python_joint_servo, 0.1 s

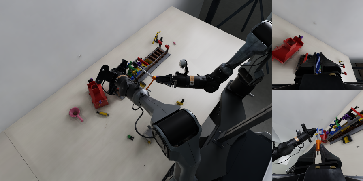R joints 60 107 -35 33 -62 51, 310 11 174, 86 50 -13, 13 -45 -88, 14. L joints -18 109 -67 39 -4 -83, 496 123 178, 79 -31 -53, 9 -80 60, 10. Camera 103 413 797, 34 -40 -85, -76 -65 0
right.servo_j([1.053, 1.863, -0.603, 0.579, -1.077, 0.886])
right.gripper.move(0.014)
left.servo_j([-0.313, 1.904, -1.174, 0.682, -0.075, -1.456])
left.gripper.move(0.010)

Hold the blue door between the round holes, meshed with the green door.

right.servo_j([1.098, 2.008, -0.673, 0.661, -1.111, 0.951])
right.gripper.move(0.000)
left.servo_j([-0.379, 1.975, -1.355, 0.890, 0.120, -1.643])
left.gripper.move(0.000)
